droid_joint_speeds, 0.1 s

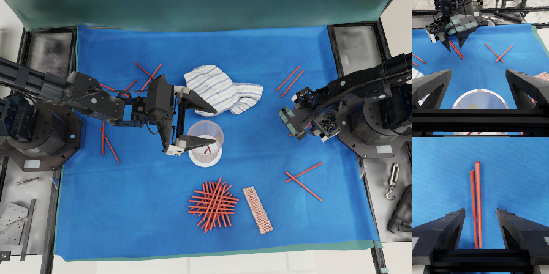R joints -4 -11 65 0 35 -32, 16 -291 20, 0 1 -100, 89 47 0, 37. L joints -6 -3 45 -1 -29 0, -48 3 207, -9 -96 -25, -100 10 0, 67. Camera -271 28 795, 32 -2 -95, -4 -100 1

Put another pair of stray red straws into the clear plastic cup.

[0.00, 0.05, 0.01, 0.00, -0.06, 0.00, 0.45, 0.00, 0.00, 0.00, 0.00, 0.00, 0.00, 0.00]
